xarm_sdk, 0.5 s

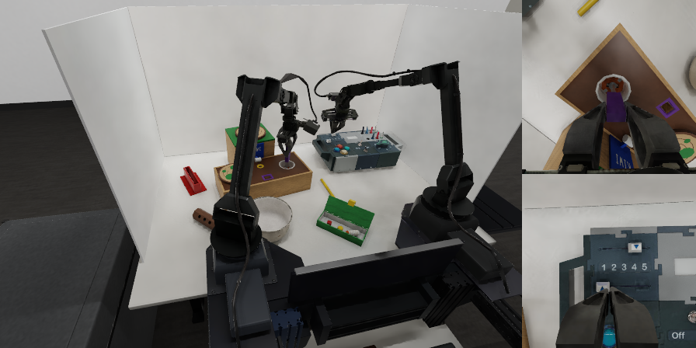R 539 -213 145, 33 0 -94, -5 -100 -2, 0. L 409 42 151, -2 -3 -100, -80 60 0, 23. Camera -402 323 664, 79 -17 -59, -21 -98 0
right.set_servo_cartesian([538.9, -213.0, 145.4, -179.0, -19.3, -3.5])
right.set_gripper_position(0)
left.set_servo_cartesian([408.9, 41.5, 150.9, 180.0, -2.3, -127.0])
left.set_gripper_position(287)

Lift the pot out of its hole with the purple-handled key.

right.set_servo_cartesian([538.9, -213.0, 145.3, -179.0, -19.2, -3.5])
left.set_servo_cartesian([409.1, 41.3, 151.8, 178.5, -1.0, -64.4])
left.set_gripper_position(0)
